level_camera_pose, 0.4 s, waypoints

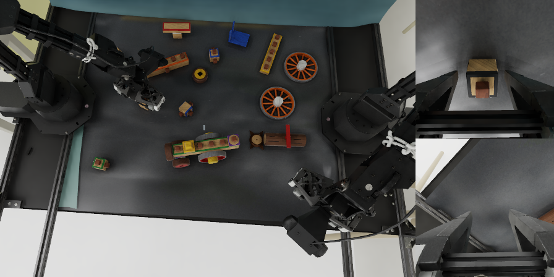R 254 650 30, 0 100 0, -73 0 69, 43. L -199 795 346, 0 100 0, 88 0 -47, 54. Camera 811, 1 96 27, 100 -1 0
R564662258500600500427500569043 L450699337500600500588500453054

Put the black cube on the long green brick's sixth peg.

L450699337500600500588500453000
